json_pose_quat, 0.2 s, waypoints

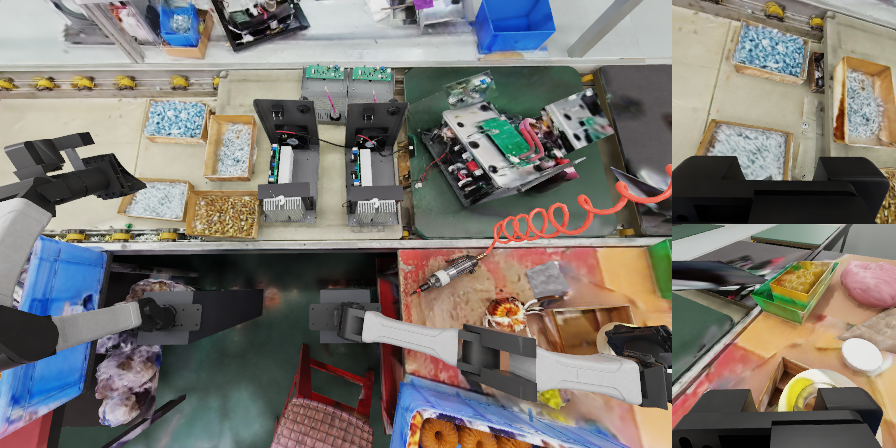R -27 -900 173, 42 -73 -53, -87 -49 -1, 18. L 342 301 182, 59 -13 -80, 7 -98 21, 23. Camera 82 -227 853, 23 0 -97, -1 -100 0
{"right": {"position": [-0.027, -0.900, 0.173], "rotation": [0.240, 0.755, -0.443, 0.419], "gripper": 0.018}, "left": {"position": [0.342, 0.301, 0.182], "rotation": [0.089, 0.946, 0.063, 0.305], "gripper": 0.023}}

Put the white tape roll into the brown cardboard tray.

{"right": {"position": [-0.026, -0.894, 0.138], "rotation": [0.228, 0.757, -0.450, 0.415], "gripper": 0.000}, "left": {"rotation": [0.088, 0.946, 0.063, 0.304], "gripper": 0.024}}
